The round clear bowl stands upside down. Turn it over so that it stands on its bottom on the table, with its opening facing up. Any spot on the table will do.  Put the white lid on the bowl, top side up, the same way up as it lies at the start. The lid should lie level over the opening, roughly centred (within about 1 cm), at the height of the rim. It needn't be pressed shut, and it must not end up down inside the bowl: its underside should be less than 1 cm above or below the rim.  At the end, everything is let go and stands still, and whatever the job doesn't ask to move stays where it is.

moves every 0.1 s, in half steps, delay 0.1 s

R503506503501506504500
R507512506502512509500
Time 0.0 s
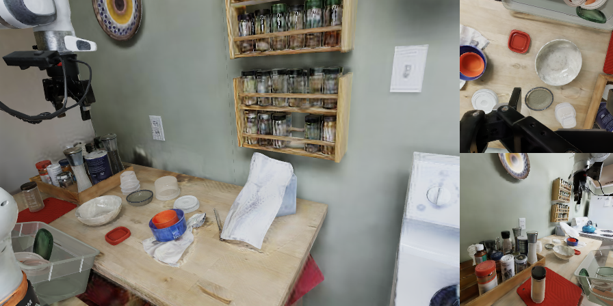C522 R393546438493600501408493538088e371478321

R515530515503528520500
R524546524506544529500
R534564533507560540500
R542574537508570546500
R543580539509576550500
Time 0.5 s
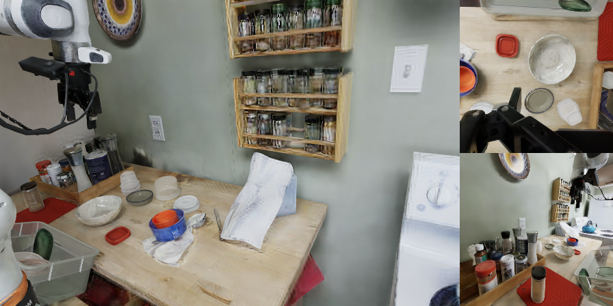C522 R397553441477597508423477559088e373477324

R545582540508578552500
R545582540508578552500
R545580540508580552500
R545578540508580552500
R545578540508580552500
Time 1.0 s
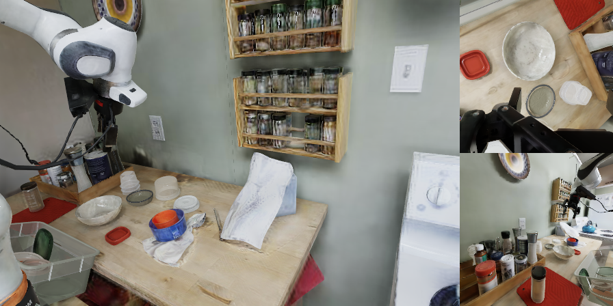C522 R406568449454584531471454584088e378474331

R545578538506580552500
R547580538506580552500
R549580539504578551500
R549582539507576550500
R551584540507576550500
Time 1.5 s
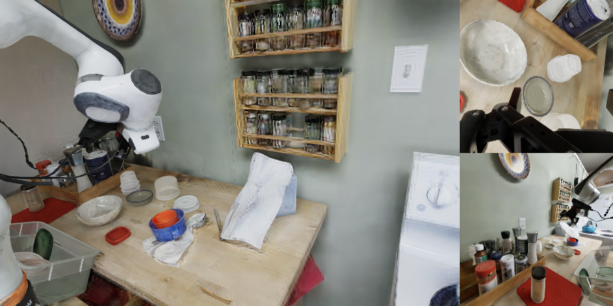C522 R414583456452564559532450580088e385473341

R551586540507574550500
R552588538507574550500
R554588538505574547500
R556588539505574547500
R554588538507574550500
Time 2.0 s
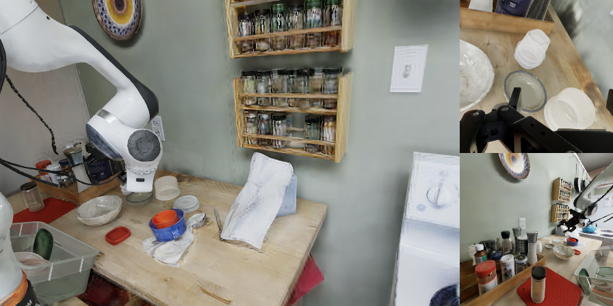C522 R423597463469547583580465550088e394474356

R551584540509572550500
R553584540509572548500
R550576537507562541500
R544566535507554535500
R532548532505540526500
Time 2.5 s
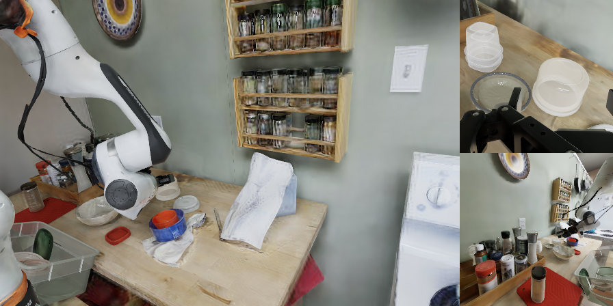C522 R431612468496538592599491508088e402478372

R523532527505528520500
R512516522504516514500
R508504517504510509500
R504498514504506507500
R503494511503504505500
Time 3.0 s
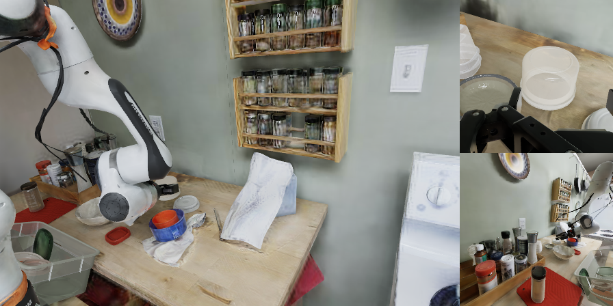C522 R434617470504537593600498496088e404482379

R501494511
R501494511
R500496508
R498498506
hold
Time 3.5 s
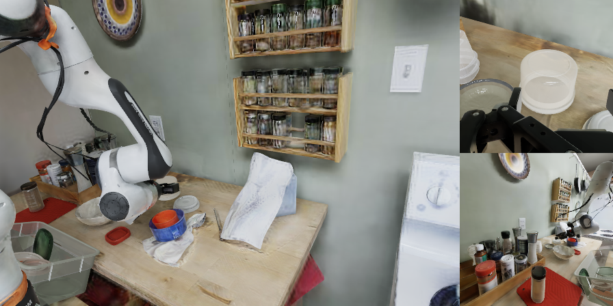C522 R434616471505536593600500495088e404482379

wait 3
R498504514
R497508526
R493518552502500499500
R492528573
R494536579
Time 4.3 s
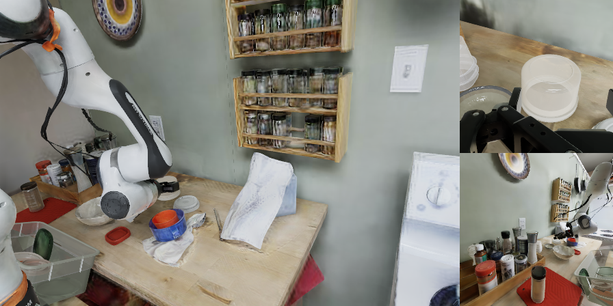C522 R433616477505535594600501494088e404484383

R496540578501498498500
R502540565
R507538554
R510532544
R509528540
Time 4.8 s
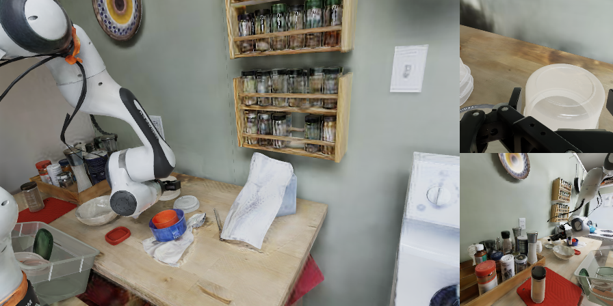C522 R432622489504534594600502495088e406490392

R508522538
R506520537
R505516533
R507514527
R506510516495500496500e511508505
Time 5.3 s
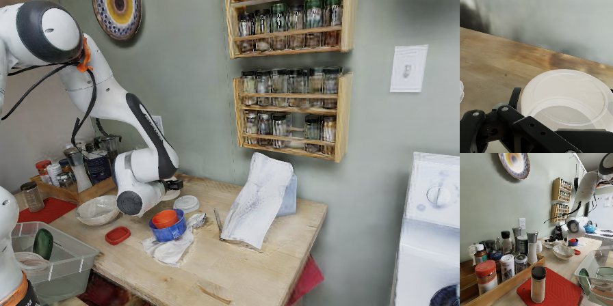C522 R432624496504533594600502495088e407493396

R506508508495500496500e510504501
R508506502495500496500
R511504497495500495500
R512504495495500495500
R512504495497500495500
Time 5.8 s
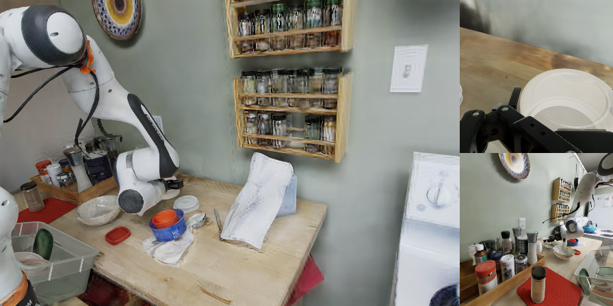C522 R432625497504534594600502495088e408494397

R509502496
R505500497
hold
hold
hold
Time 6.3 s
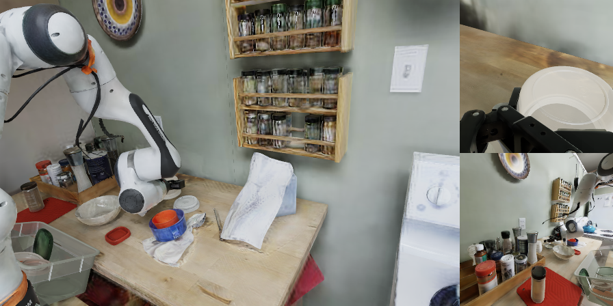C522 R433626497505534594600500495088e408494397

hold
hold
hold
R500498500500500500460
R500498500500500500460
R500496500500500500460
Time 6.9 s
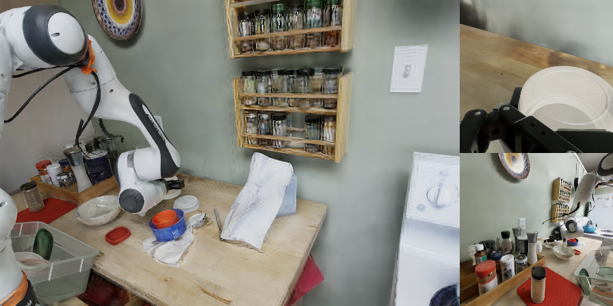C522 R433625497505534594600500495085e408494397

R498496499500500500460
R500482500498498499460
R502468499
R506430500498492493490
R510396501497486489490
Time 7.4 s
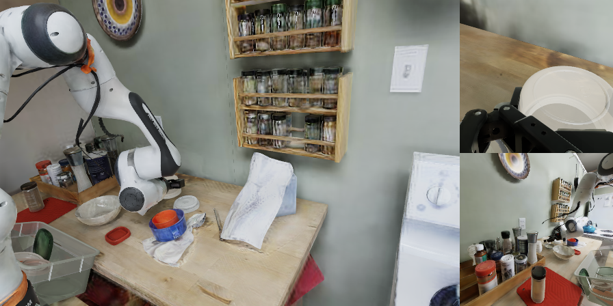C522 R433624497504535594600499496085e407492394

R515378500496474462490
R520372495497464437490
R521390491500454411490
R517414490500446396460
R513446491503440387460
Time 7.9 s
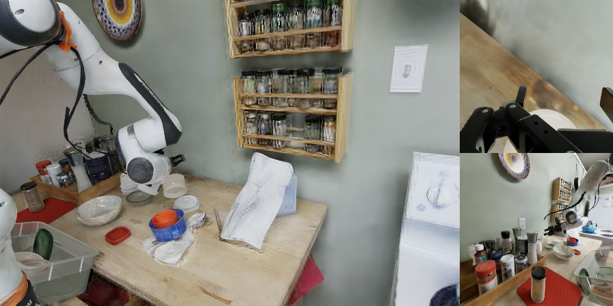C522 R438603498496537593585453522068e404484385

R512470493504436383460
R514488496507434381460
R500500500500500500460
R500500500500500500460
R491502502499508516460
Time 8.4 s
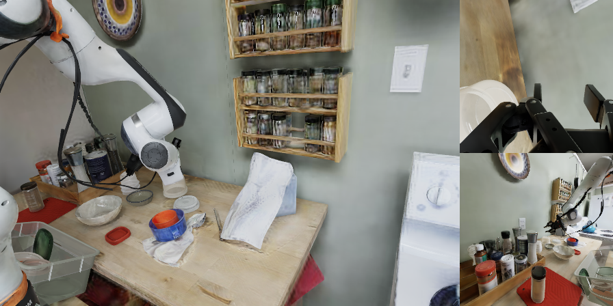C522 R441600498491538592552423537034e403483382

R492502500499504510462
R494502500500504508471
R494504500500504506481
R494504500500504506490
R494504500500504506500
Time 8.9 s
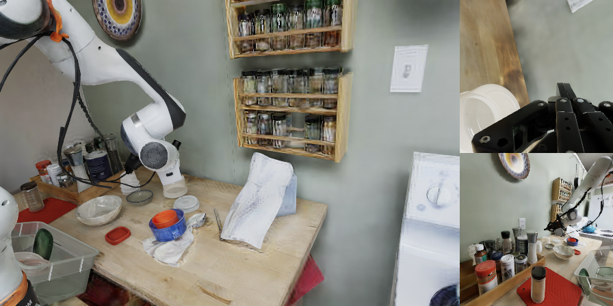C522 R441600498491538592554424536000e403483382

R494504498
R497504497
R501502496
R501502498
hold
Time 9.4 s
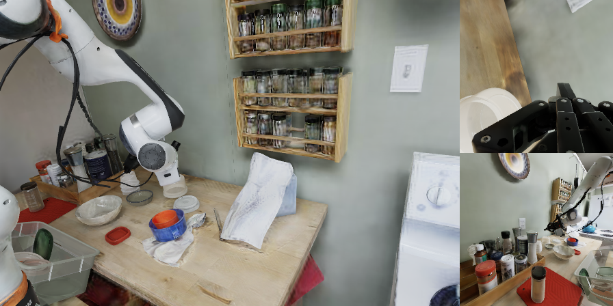C522 R440600498492538592556425536000e403483382

hold
hold
hold
R500500494500502506540
R499502489501506513540
R498506472501518534540
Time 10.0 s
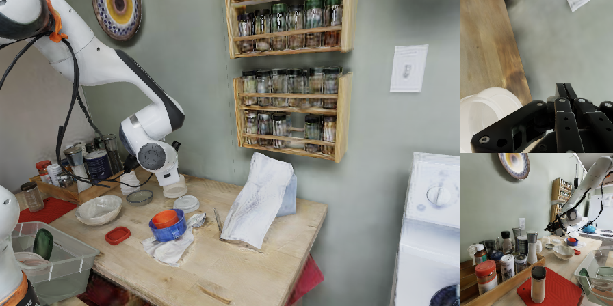C522 R440601497492539592558427536012e403483382

R495506459502528552540
R494510442504540572540
R494508427505546585540
R494512419506550589540
R493516417506550589540
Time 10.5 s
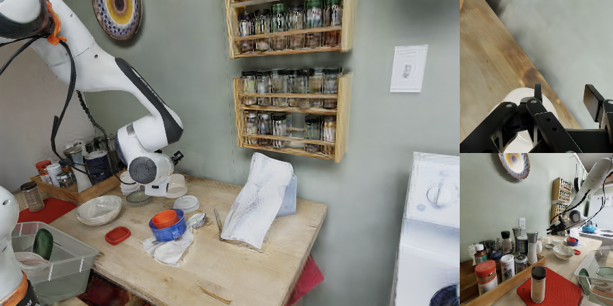C522 R440606488499537593590459517056e403482381

R490524426508542575531
R488532438507534562523
R490526456506524543513
R494520471504516530505
R496510486503508518500
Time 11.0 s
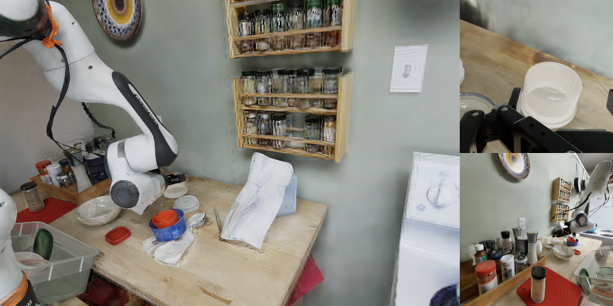C522 R438613477506536593600495496088e404482380

R497502497503504511500
R498496501505502505500
R497494503
R497496503
R498496501
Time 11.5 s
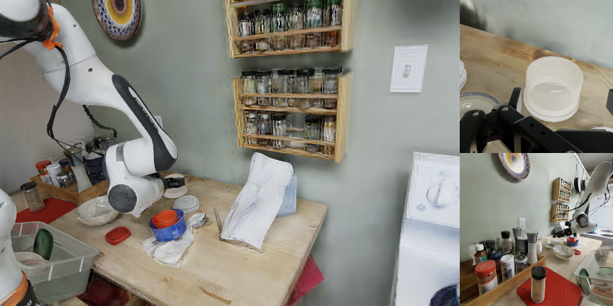C522 R438614476506536593600499494088e404482380

hold
hold
hold
hold
hold
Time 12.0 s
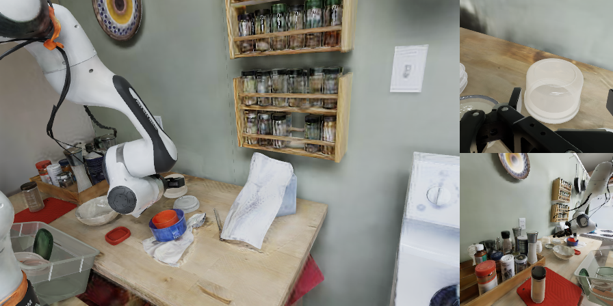C522 R438613476506535594600500494088e405483380

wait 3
R501508511
R504518522
R506534545
R510548567
R511554580
R510556582
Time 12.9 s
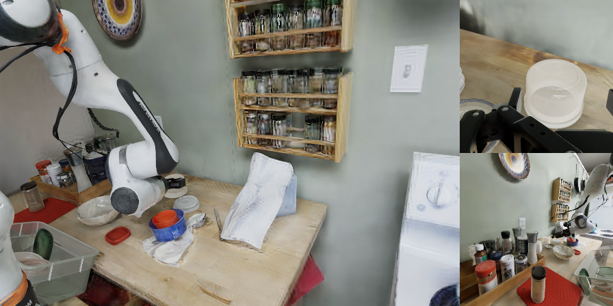C522 R439617482506534594600501493088e407485385

R508550575
R506544566
R506536558
R506530552
R507526550495498495500
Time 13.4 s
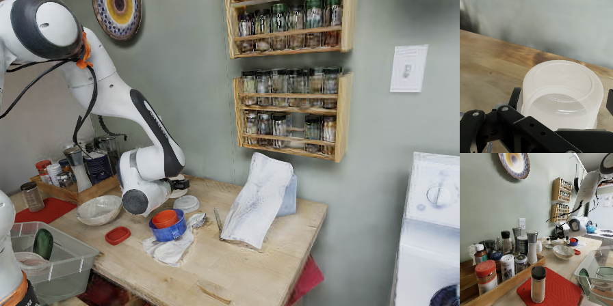C522 R439623492506533594600502493088e409492393

R505522547495498495500
R506520543495500496500
R506518539495500496500
R504516528495500496500
R503514520495500496500e506510508
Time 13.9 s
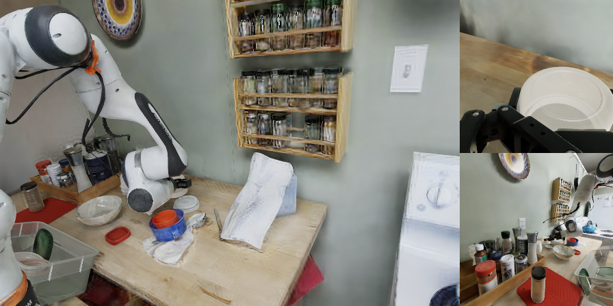C522 R440625498505533594600502494088e410495397

R502512513493500496500e505506505
R504510509493500496500
R506508508495500496500
R507506506495500495500
R507506506
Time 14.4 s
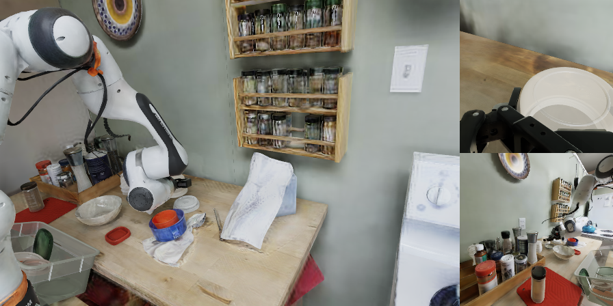C522 R439625499505534594600501494088e411496398

R503504503
R501504502
hold
hold
hold
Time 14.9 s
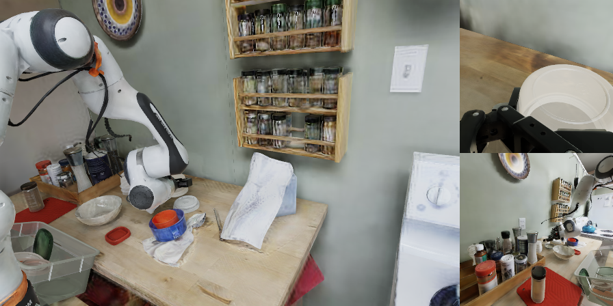C522 R440626500506535593600499494088e411496398

hold
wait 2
R500498500500500500460
R500496500500500500460
R500496500500500500460
R500496500499500502460
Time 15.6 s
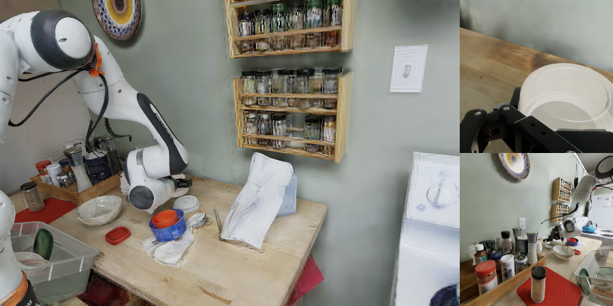C522 R440626500506535593600499494086e411496398

R500496500499500502460
R500494500
R501480498
R501468498499498502490
R502430499499492496490
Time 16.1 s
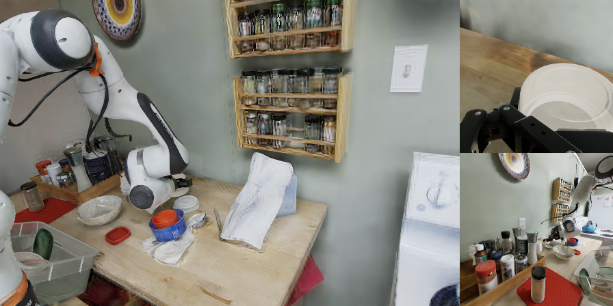C522 R440626500506536593600499494086e410495396

R505396497498486491490
R505376495496472463490
R507370491497462439490
R506388487498450412490
R502412484499444396490
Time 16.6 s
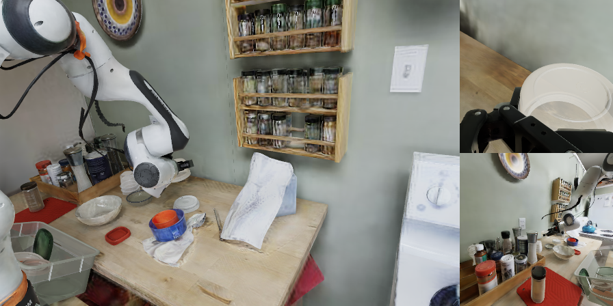C522 R444607502501536593596473509086e407488389

R499446481499436387490
R497470482500432382490
R497488482503430380490
R499496487505428379490
R502498492509426380490
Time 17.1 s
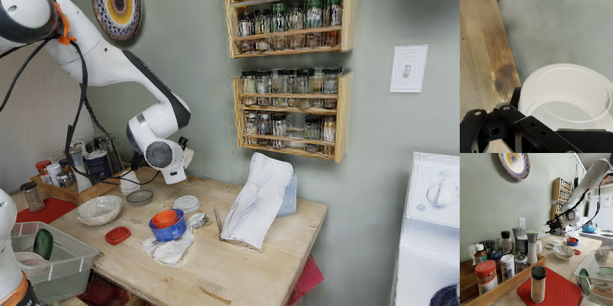C522 R447600499491540591535415540086e405484384

R502496494511424380490
R503498497517422382490
R505502497519418383490
R505506497520416385490
R507510498522416386490
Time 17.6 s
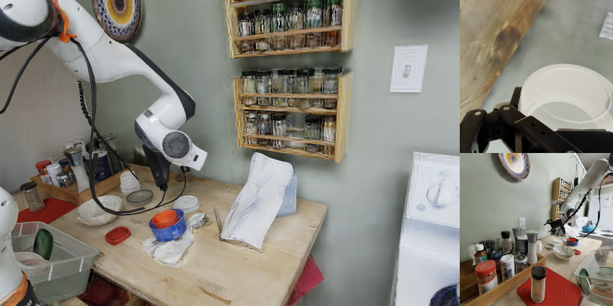C522 R449598498481542588457415531086e406485384

R506522500524416386490
R506532502525416389490
R507554506527418391490
R508572509530418396490
R507594510528428410490
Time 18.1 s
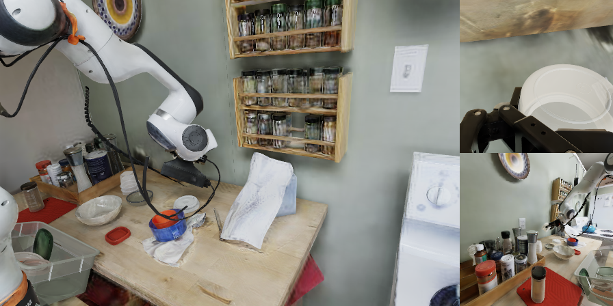C522 R452603498470547583406471482086e409489389

R509610513524436424490
R505614512514454450490
R503610511508470471490e539570561
R501586511504482487490e532558547
R502562509504488495490
